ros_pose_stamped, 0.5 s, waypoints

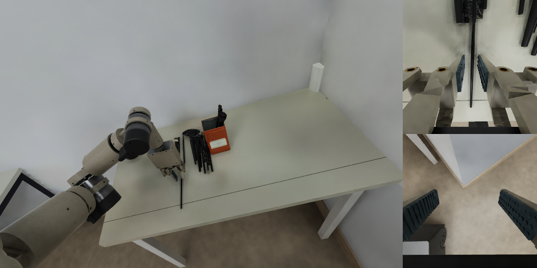R 449 -433 -203, 41 -2 -91, -1 -100 2, 76. L 511 418 28, 0 0 -100, 56 -83 0, 18. Base. Head 32 50. Camera 297 22 624, 51 49 -70, 47 -84 -25
right_pose: {position: {x: 0.4493, y: -0.4334, z: -0.2025}, orientation: {x: 0.978, y: -0.001, z: 0.209, w: 0.012}}
right_gripper: {position: 0.0756}
left_pose: {position: {x: 0.5114, y: 0.4182, z: 0.0277}, orientation: {x: 0.956, y: 0.295, z: 0.002, w: 0.000}}
left_gripper: {position: 0.0181}
base: {forward: 0.0000, left: 0.0000, turn_left: 0.000}
head: {pan: 0.559, tilt: 0.871}

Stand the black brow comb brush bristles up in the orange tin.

left_pose: {position: {x: 0.5376, y: 0.4312, z: 0.0191}, orientation: {x: 0.956, y: 0.294, z: 0.002, w: 0.001}}
left_gripper: {position: 0.0199}
head: {pan: 0.557, tilt: 0.870}
